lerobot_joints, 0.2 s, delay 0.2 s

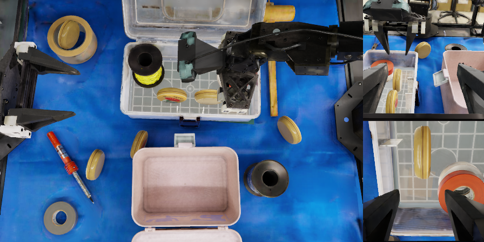R joints -9 4 18 2 60 -10, 56 -86 131, 0 14 -99, 100 -1 0, 43. L joints -1 -57 72 -3 -11 0, -7 189 278, -2 -100 -5, -100 2 5, 62. Camera -164 5 794, 21 0 -98, 1 -100 0
{"right_j1.pos": -8.9, "right_j2.pos": 3.7, "right_j3.pos": 17.9, "right_j4.pos": 2.4, "right_j5.pos": 60.4, "right_j6.pos": -9.7, "right_grip.pos": 68, "left_j1.pos": -1.4, "left_j2.pos": -57.4, "left_j3.pos": 71.6, "left_j4.pos": -3.0, "left_j5.pos": -11.0, "left_j6.pos": -0.3, "left_grip.pos": 99}

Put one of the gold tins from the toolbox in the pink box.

{"right_j1.pos": -8.4, "right_j2.pos": 10.0, "right_j3.pos": 21.2, "right_j4.pos": 2.3, "right_j5.pos": 50.7, "right_j6.pos": -9.0, "right_grip.pos": 66, "left_j1.pos": 11.8, "left_j2.pos": -50.4, "left_j3.pos": 64.1, "left_j4.pos": -5.9, "left_j5.pos": 10.9, "left_j6.pos": -1.8, "left_grip.pos": 76}
